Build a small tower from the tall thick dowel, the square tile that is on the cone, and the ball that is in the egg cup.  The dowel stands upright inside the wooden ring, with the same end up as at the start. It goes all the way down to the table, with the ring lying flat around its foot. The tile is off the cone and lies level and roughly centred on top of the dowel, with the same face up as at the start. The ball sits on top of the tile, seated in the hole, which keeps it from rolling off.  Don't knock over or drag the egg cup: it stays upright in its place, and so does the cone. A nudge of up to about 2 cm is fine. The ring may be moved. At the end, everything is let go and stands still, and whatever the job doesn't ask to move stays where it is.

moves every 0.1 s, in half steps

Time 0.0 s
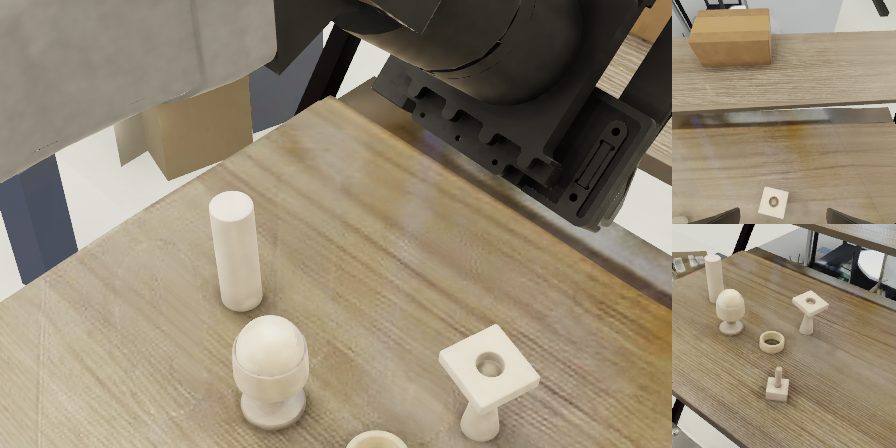C545 R523591352553567552570500428074

R484508516498496500500
R470518533494492503500
R452532548489488508500
R445546551484486513500
R447556548480488515500
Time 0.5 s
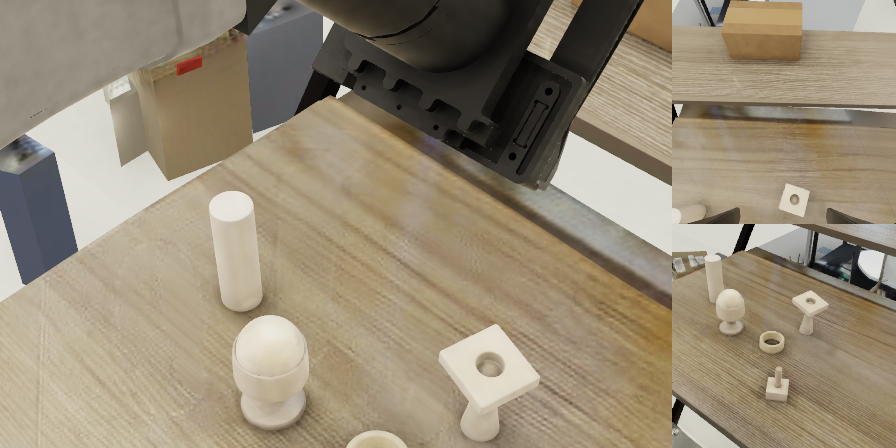C545 R515593360547570554577499436074

R446564546474486516500
R444562547472486516500
R450556544474486516500
R450554544474486516500
R446556542474484516500
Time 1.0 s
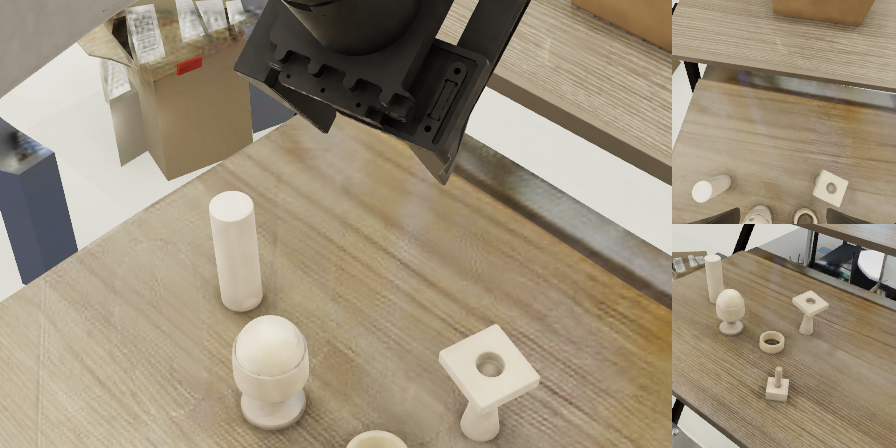C545 R504602369533581548585498447074

R447554540476486514500
R445558539474484516500
R441560539472484516500
R441560541472484516500
R441562537474484516500
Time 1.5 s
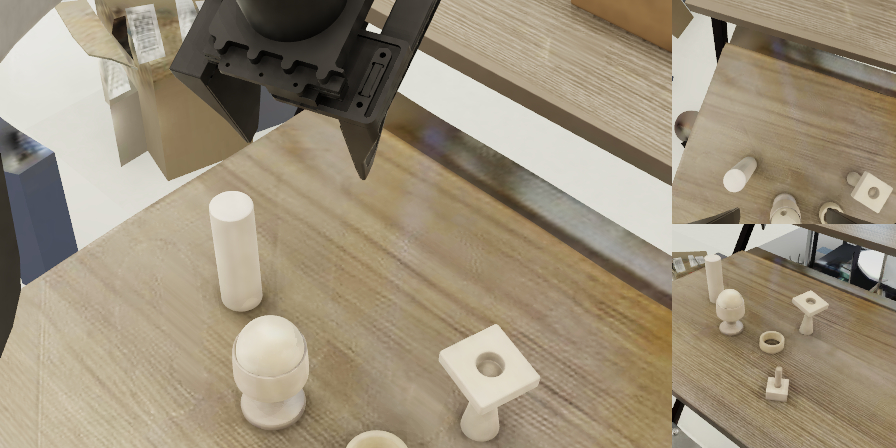C545 R493610377520590538591497458074

R446560530478488515500
R451556523480490515500
R456550519482490513500
R462544516484492513500
R467540511485494510500
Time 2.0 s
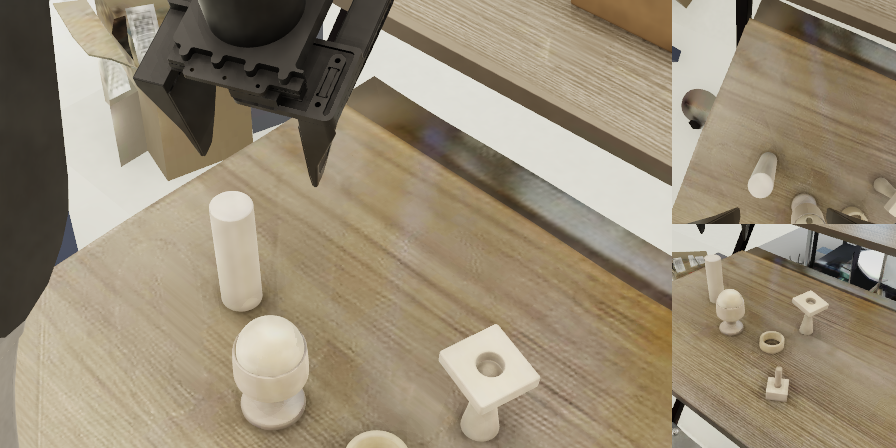C545 R486616382513594532593499464074

R471538508487496508500
R475538506489498508500
R474538504489498508500
R476538504489498508500
R477540506489498508500
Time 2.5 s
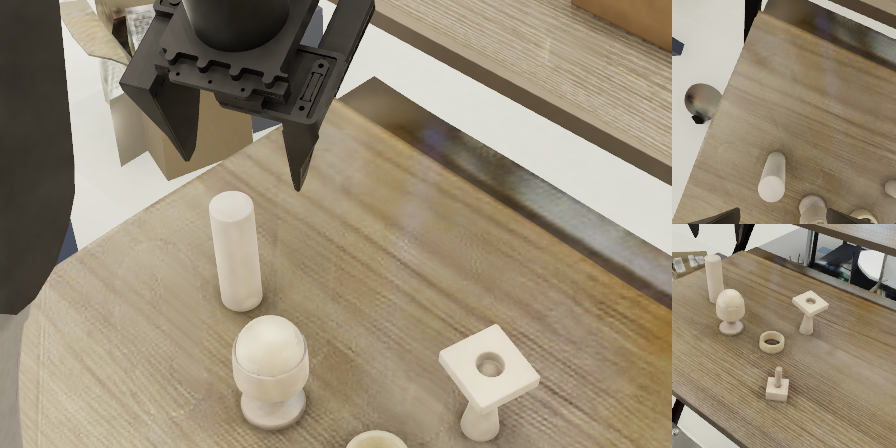C545 R483619383511595529594500466074

R477538506489498506500
R481534505491498505500
R484528502491500505500
R488526502493500505500
R490526501493500505500
R490526499493500505500
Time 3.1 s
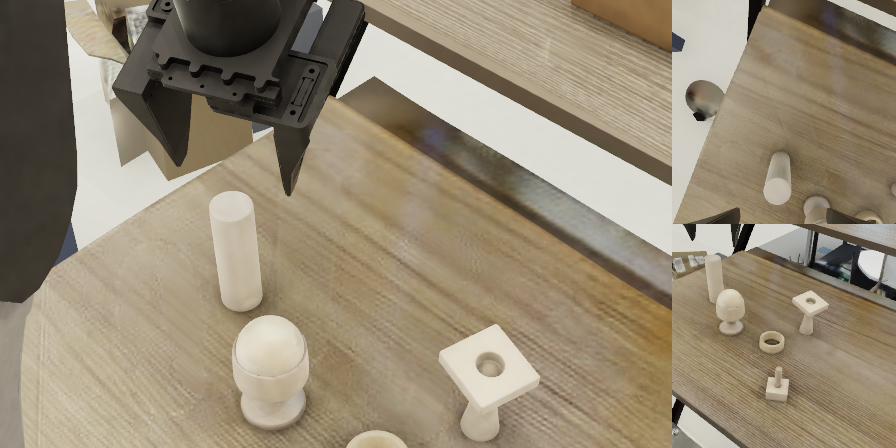C545 R482620384510596528594500467074

R490526499493500505500
R490522499492500503500
R492514499
R496506499
hold
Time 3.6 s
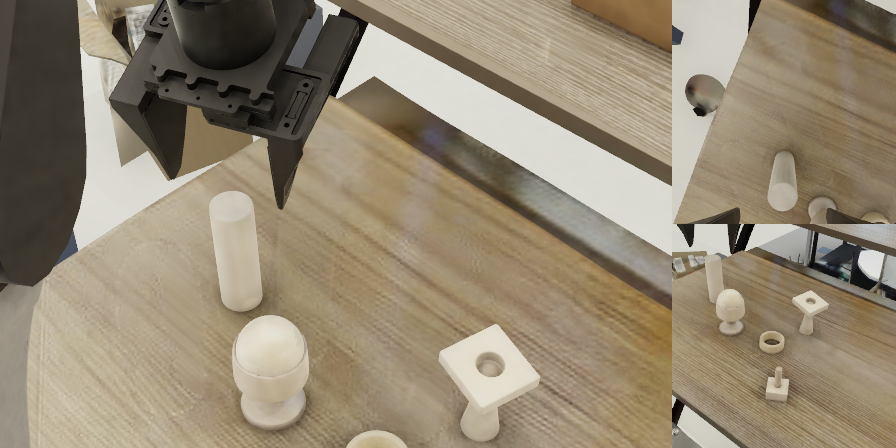C545 R480623384508596525594501467074

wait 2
R499518492498500500482
R498532488496500501482
R497542482494500501494
R496542476492500501506
R498536486
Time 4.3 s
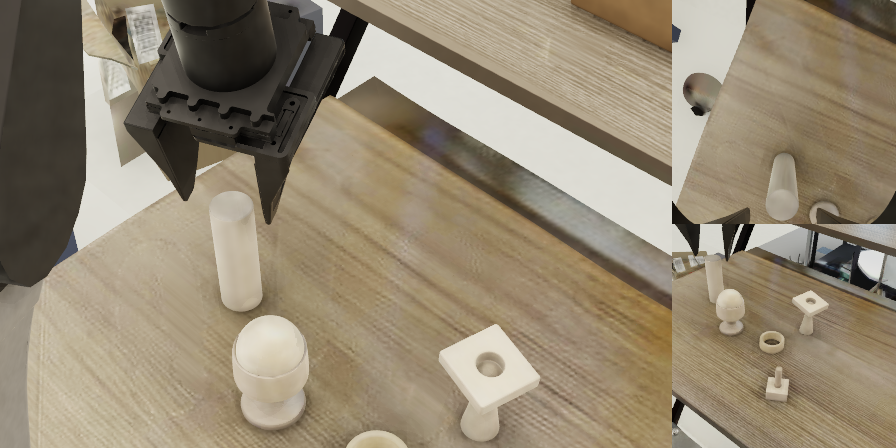C545 R480627384508597525594501467057

R499532492498500500500
R501532496
R499534492498500500500
R499534492
R499534490498500500500
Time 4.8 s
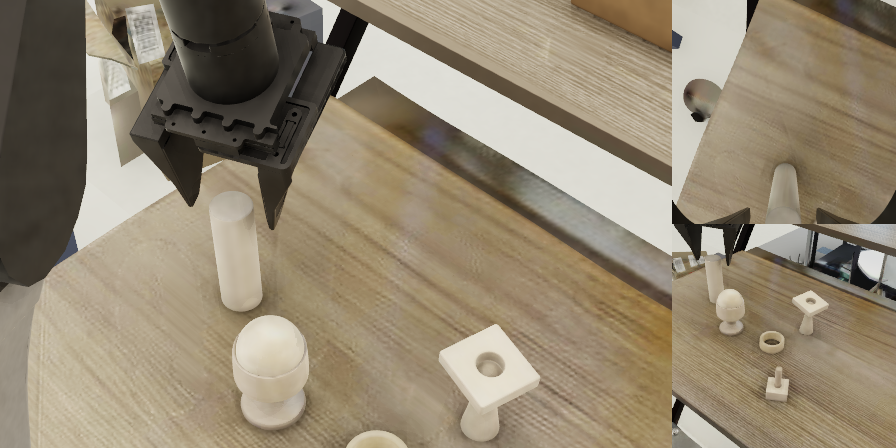C545 R481630386509596528594501467056

R499532490
R498526486
R498520486
R498520486
R498520486
R498520486
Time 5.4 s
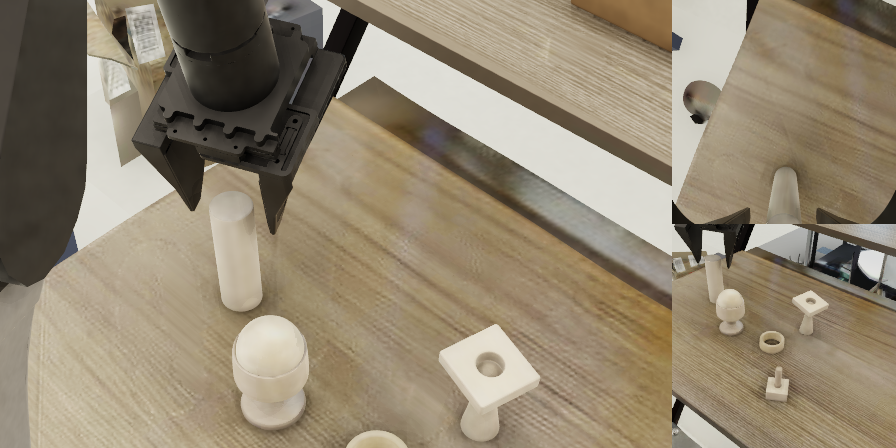C545 R481632386509595529594501467056

R498520486
R498514488
R499508494
R500504498
R502502498
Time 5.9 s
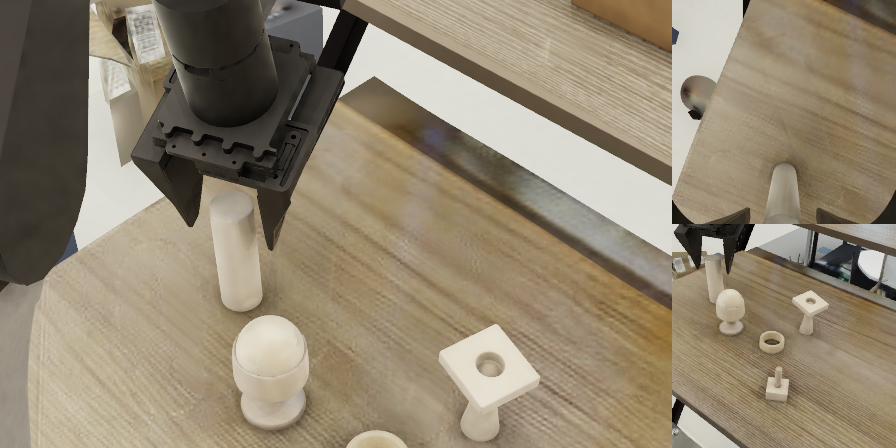C545 R480634384508596526594501467056

hold
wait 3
R500500500500500500491
R502500500500500500491
R500500500500500500481
R502500500500500498481
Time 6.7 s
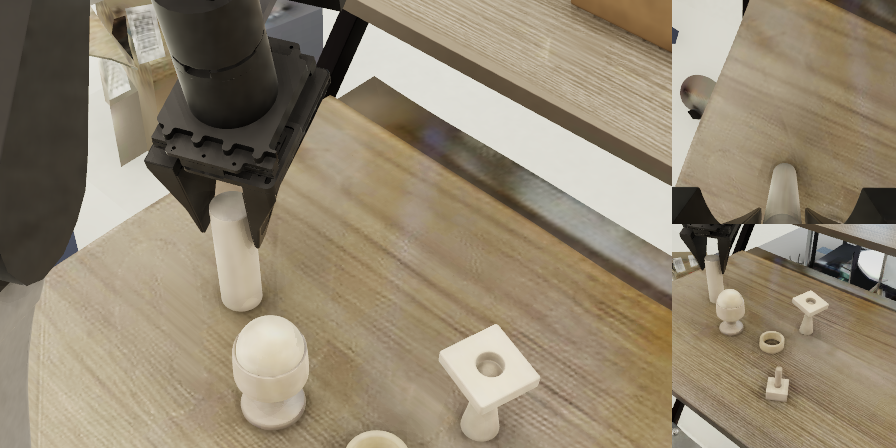C545 R480634384508596526594501467032

R500500500500500500481
R500500500500500498482
R502500500500500498491
R502500500500500498483
R500500500500500500491
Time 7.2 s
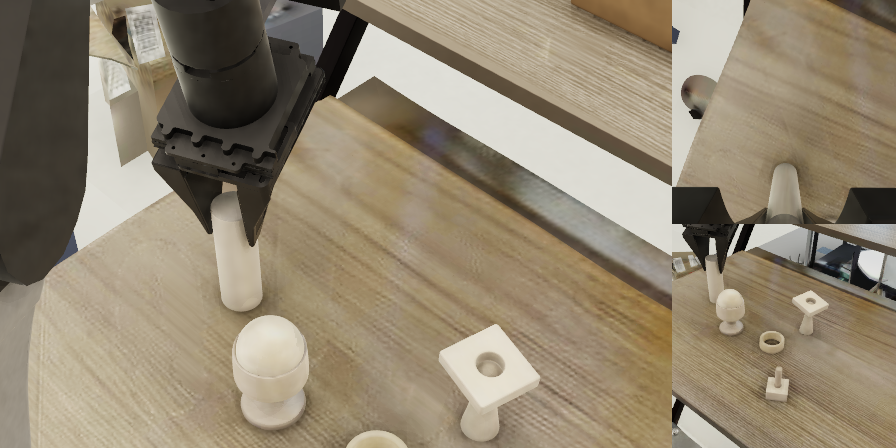C545 R480634384508596526594501467026

R500500500500500500491
R503474510504500497491
R505450519510500497490
R532440509506506499490
R557432506504510499490
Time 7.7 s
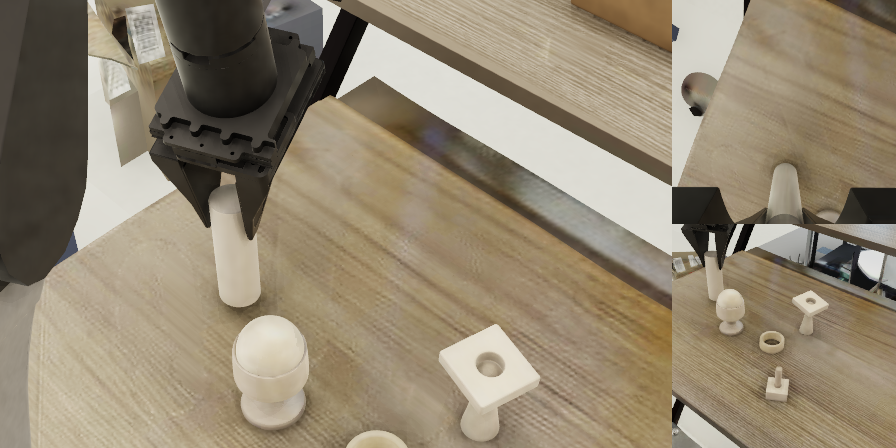C545 R481631383508597525594501466026

R561442503504510499490
R573462491500514502490
R575478477494514503490
R578484470491514505490
R575482461491516505490
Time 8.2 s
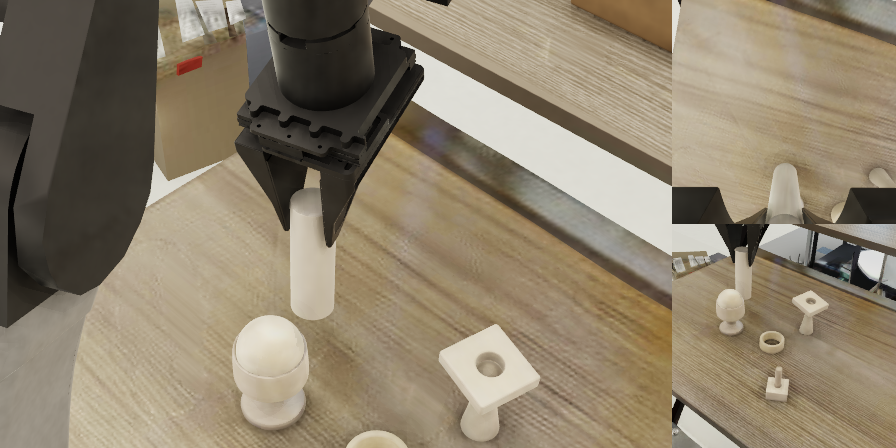C545 R495627377508598516589500454026

R566478454493516505490
R559478449493516505490
R546478441495514505490
R533478438495512505490
R521478436495510505490
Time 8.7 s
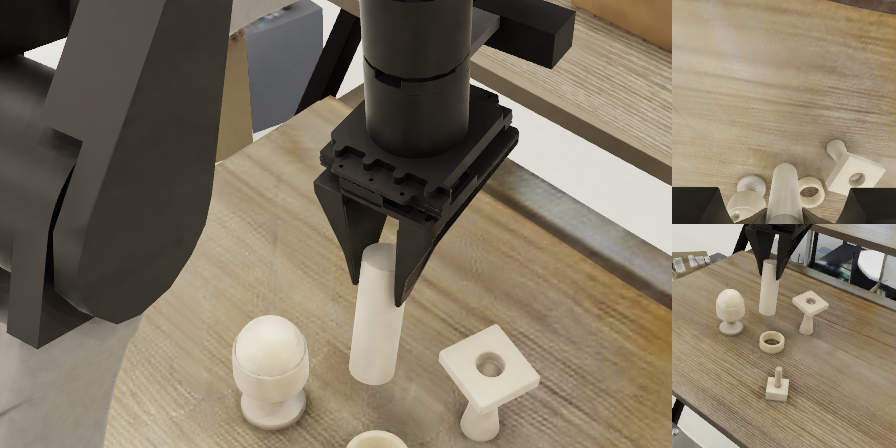C545 R504627366506600506583499444026

R508478446499508504490
R503472453502504502490
R500466460504502499490
R501466464504502499490
R501470467
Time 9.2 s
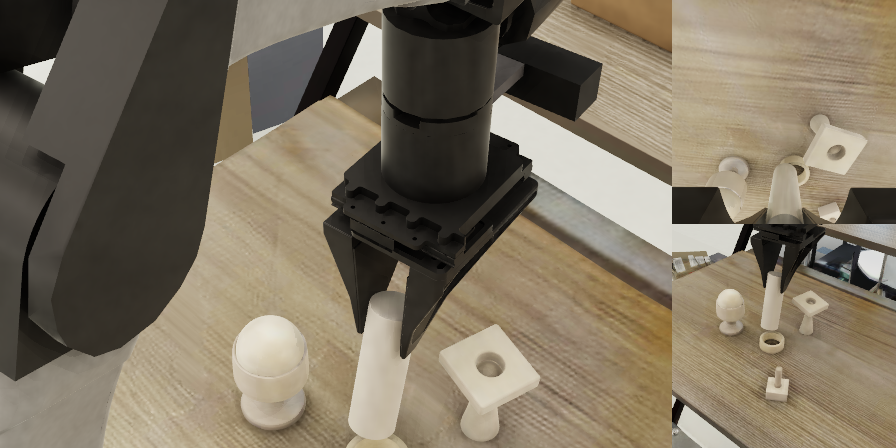C545 R505628356502600500580498440026

R502472469504500499490
R502472473
R503472479
R504478485508500497490
R506482487508500497490
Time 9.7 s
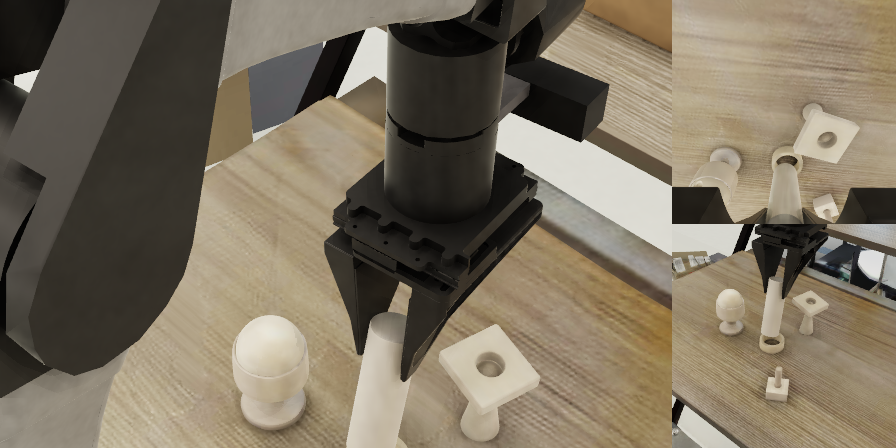C545 R505628352501600498580498440026

R506486487508500497490
R507482493509500495490
R506478497509500495490
R506474499509500495490
R506474499509500495490
R506474499509500495490
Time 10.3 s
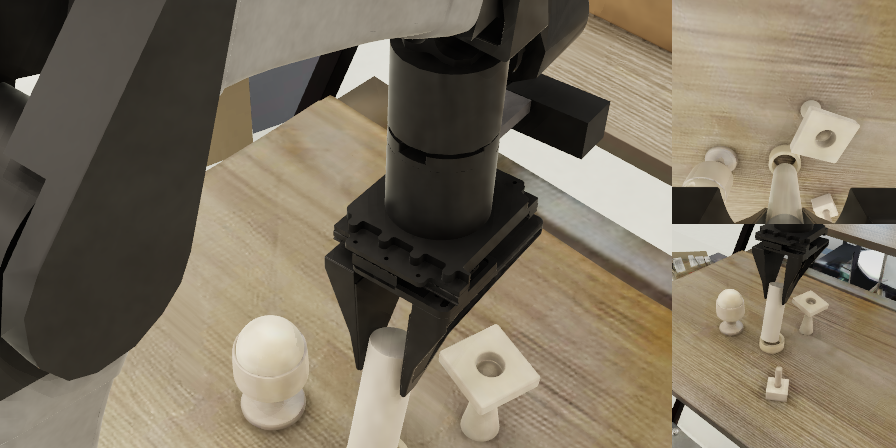C545 R505629351500600498580498440026

R506474499509500495490
R506478499510500497490
R504488499
R502496500
hold
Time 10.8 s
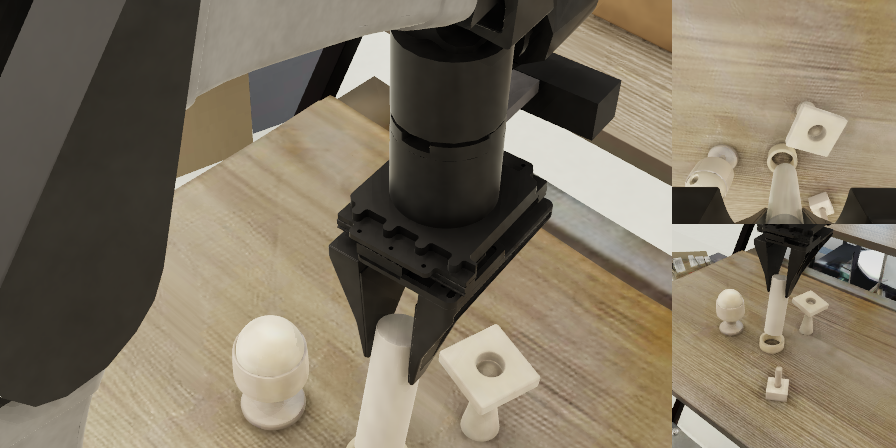C545 R506626351502600502580499440026

hold
hold
hold
hold
R496508499
R492514499
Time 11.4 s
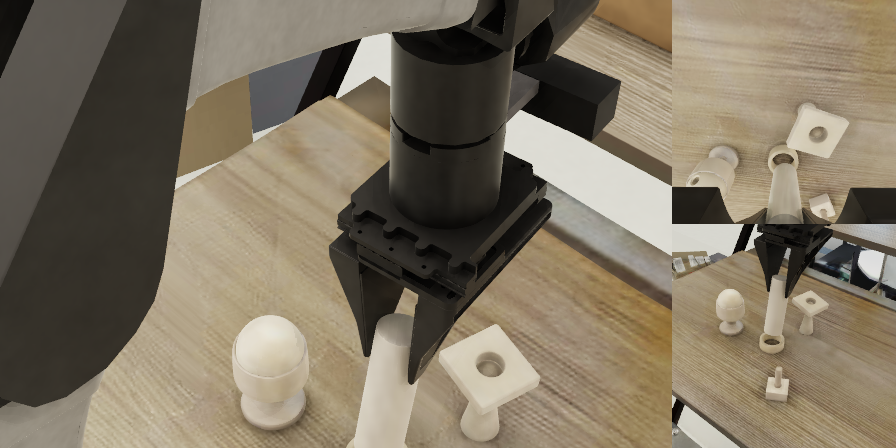C545 R506627351502600503580500440026

R488518498
R488510498
R492508501
R496510503
R496510503
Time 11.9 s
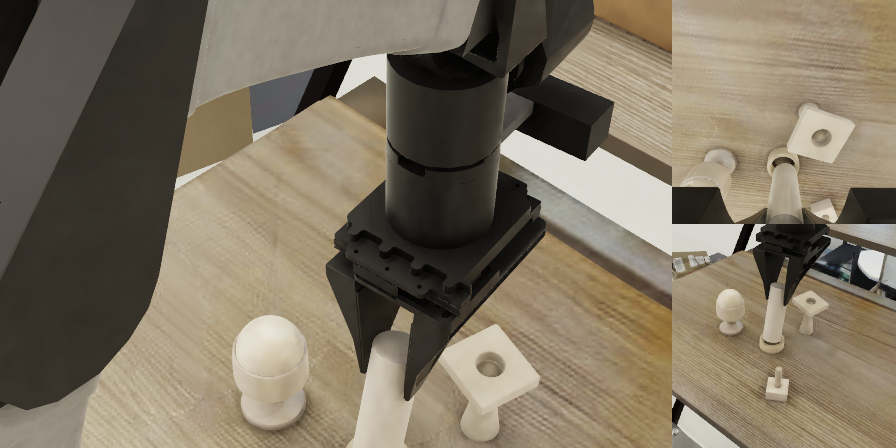C545 R505630350502600503580500440026

R494510503
R497508507
R497506507
R497506505
R497506505
R497506505
R496506503
R496506503
R496506503
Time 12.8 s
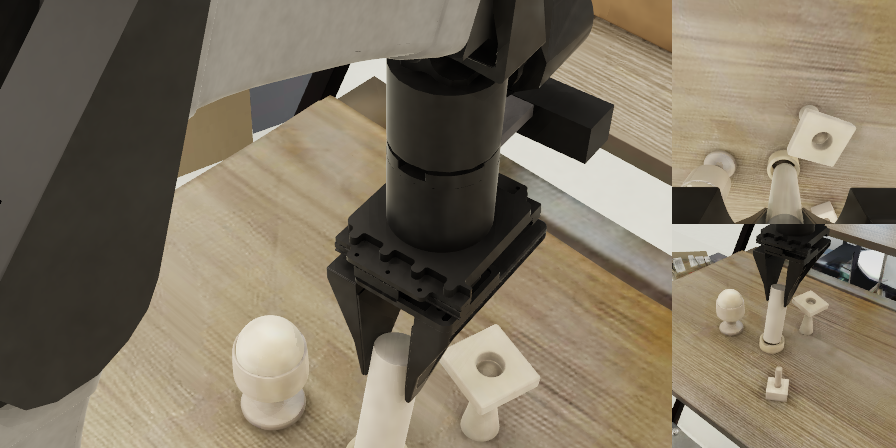C545 R506630350503600503580500439026

R496506503
R496506503
R498506500
R500506500
hold
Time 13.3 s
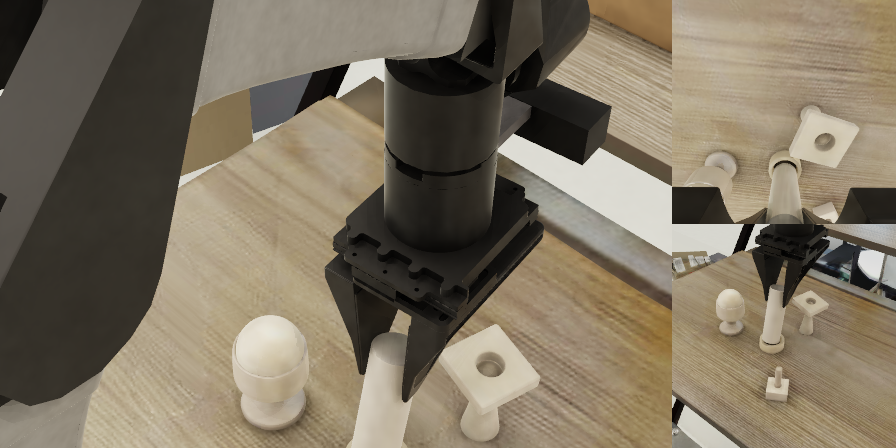C545 R505631351502600503579500439026

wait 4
R502500502
R503502504
R505502505
R505504507
R505506505501500496490
R503508504505500493490
R497510496513500490490
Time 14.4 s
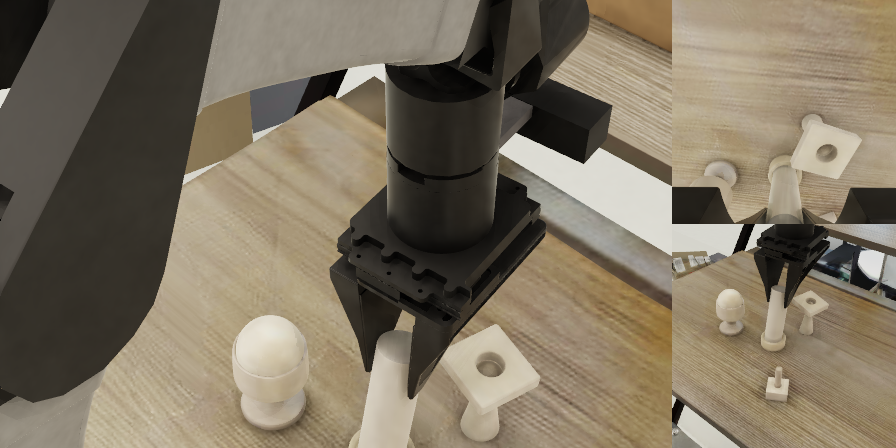C545 R506632352504600505580500439026

R487506484514500488490
R485496480518500485490
R489494483511500490490
R490498485511500490490
R490502485514500488490
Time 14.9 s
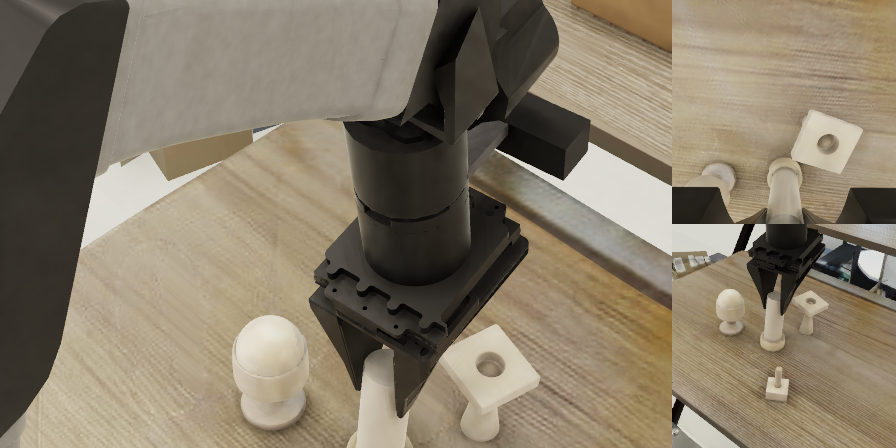C545 R505634350512598516580500439026

R487504484516500485490
R490502487509500491490
R495502491
R495502493
R495502493
R495502493
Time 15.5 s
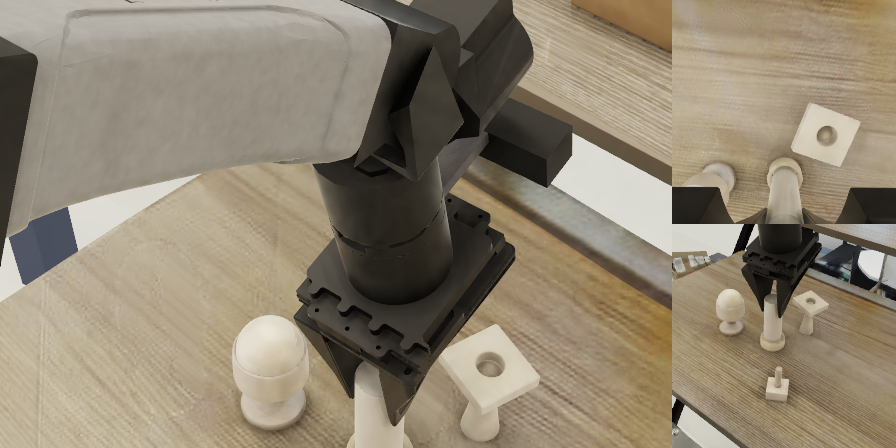C545 R504634349517596521580499440026

R495502493
R497502492
R497500494
R497500494
R497502494
R497502494
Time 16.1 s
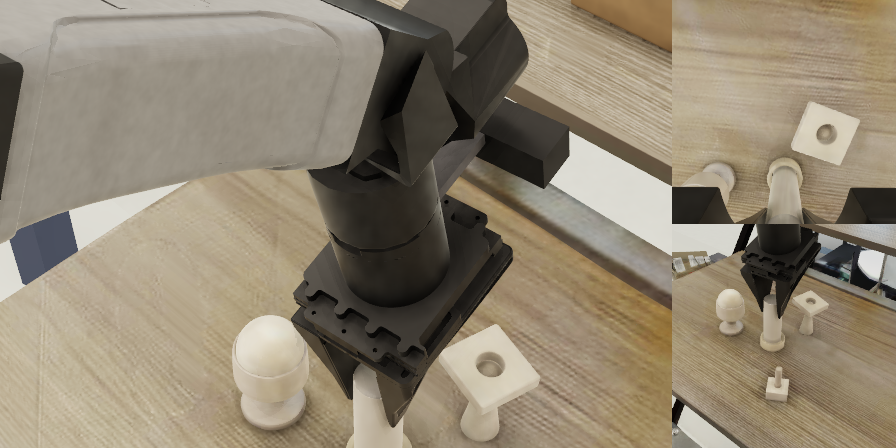C545 R504634349518596522580499439026

R497502496
R499500496
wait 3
R500500498500500500540
R500500498500500500540
R502498502502500500530
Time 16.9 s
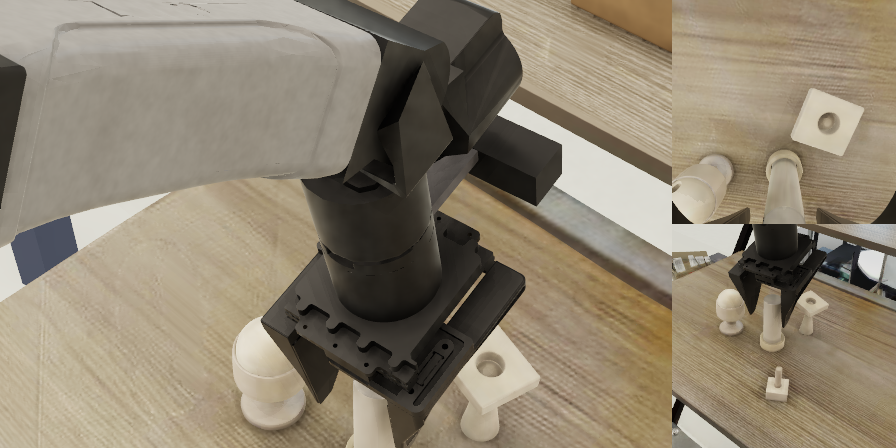C545 R502635347516597519580499439062

R510490513506500497509
R510490513506500497500
R510490513506500497500
R510490511506500497500
R508490511
R513466518507500495500
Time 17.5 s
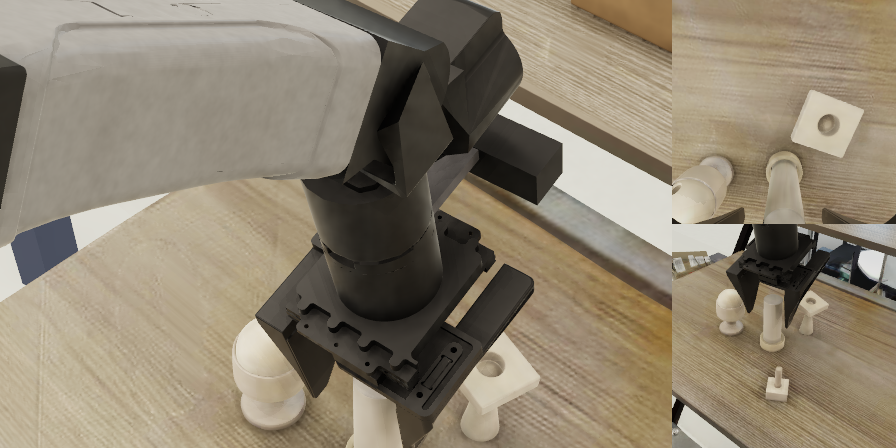C545 R503635348516597520580499439066

R520440527511500492500
R532428528508512501500
R540432522504524512500
R552468523499534520500
R556504520498540527500
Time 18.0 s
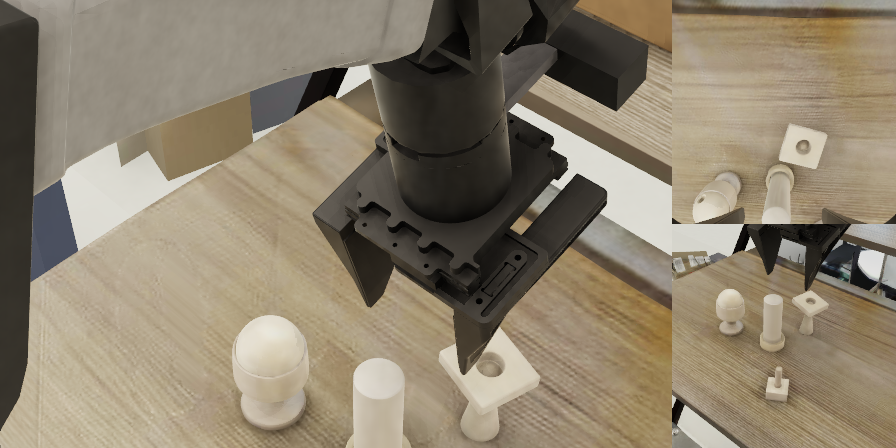C545 R511622353517596521573502431066

R532520511497528523500
R524520511497526523500
R522512515499524520500
R531512518501524518500
R526516510499522518500
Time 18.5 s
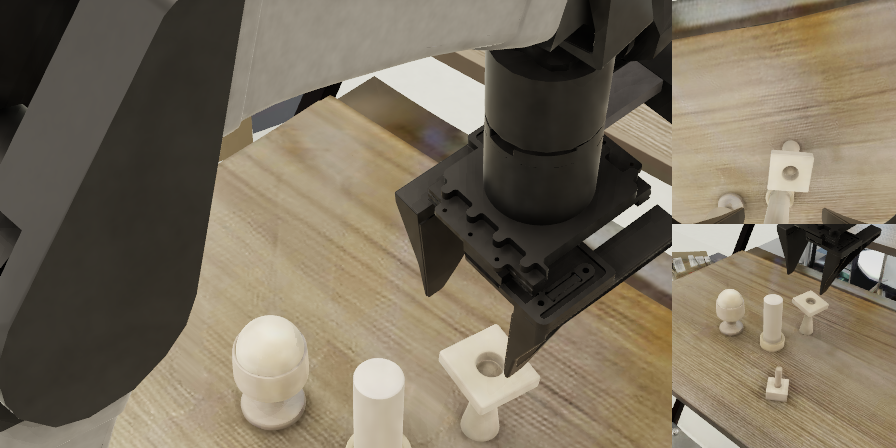C545 R519625356509598517560508421066

R515518506498516514500
R509522505498512512500
R504522501498510510500
R504524501498510510500
R506524501499510510500
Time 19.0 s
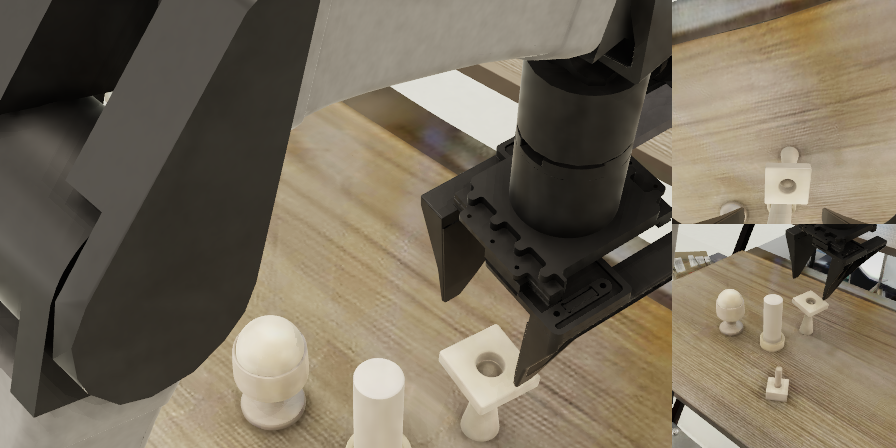C545 R520627357506599515556509417066

R506522501499508508500
R506516501499506506500
R504512501501504504500
R504510501501504504500
R502510502501504504500
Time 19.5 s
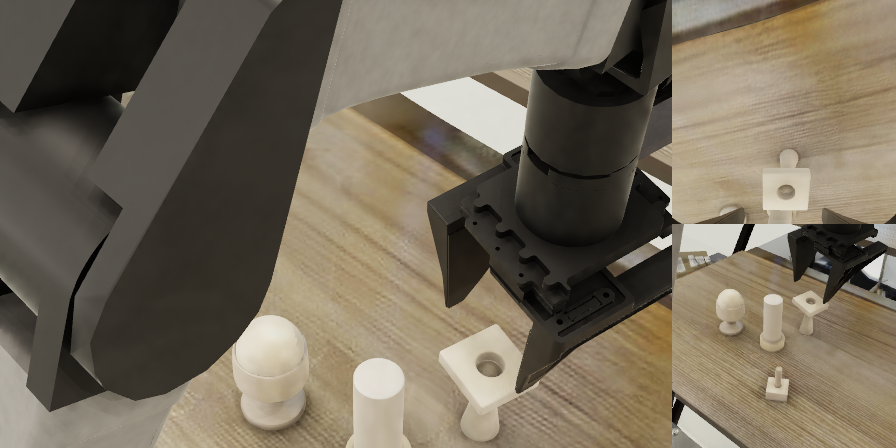C545 R521629357505599515554510417066

R502510500499504506500
R502510500499504506500
R502508500
R498504498
hold
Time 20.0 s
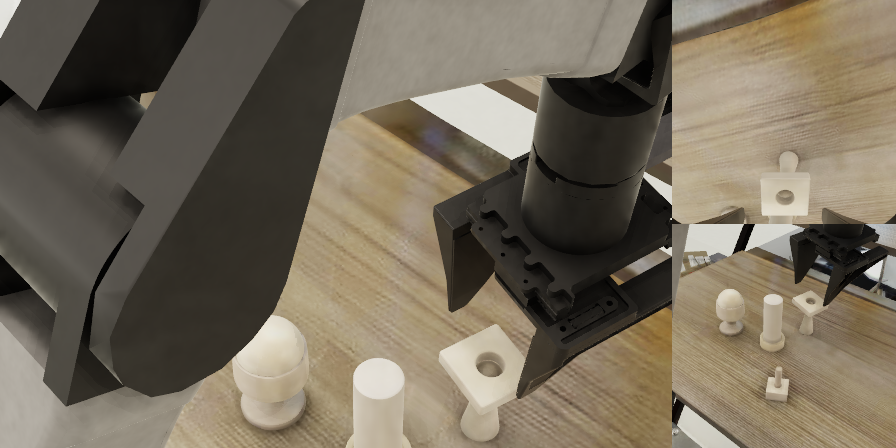C545 R521630357503599514553511416066

hold
hold
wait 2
R497512496
R493520495498500502500
R491528493497500505500
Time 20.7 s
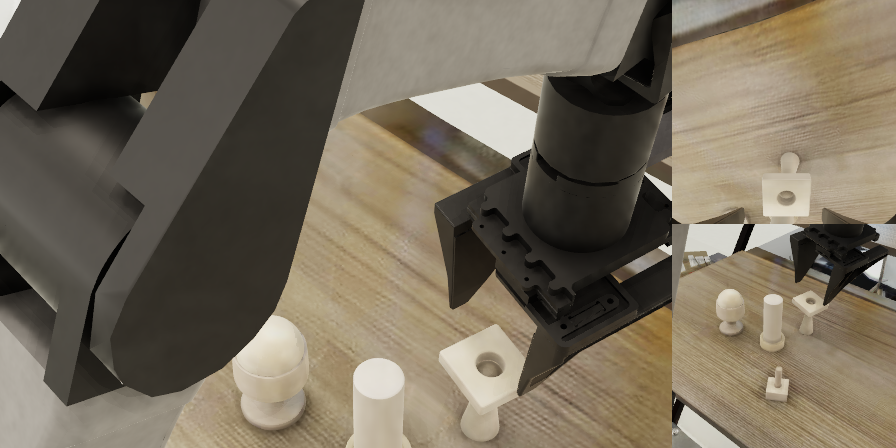C545 R522630357503599515552511416066

R488530490495500505500
R488534490495500505500
R491534491
R493534493498500502500
R493534493
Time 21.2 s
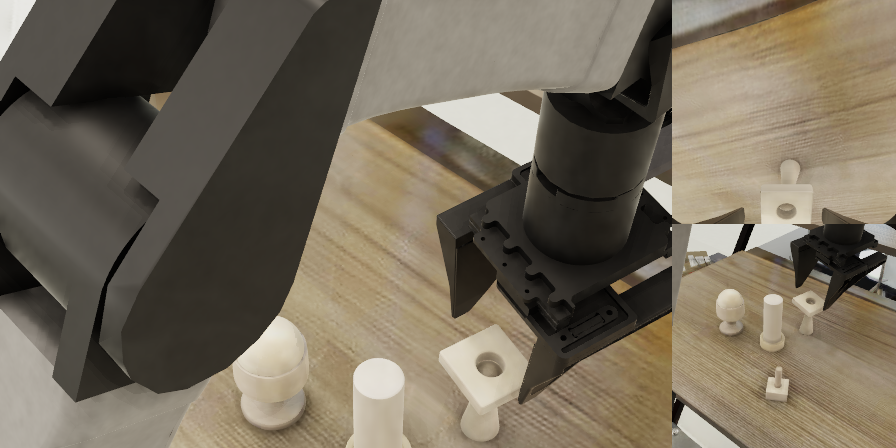C545 R522633358504599516552512416066

R491532493
R491526491
R490522489
R488520490
R488518490
R488518490
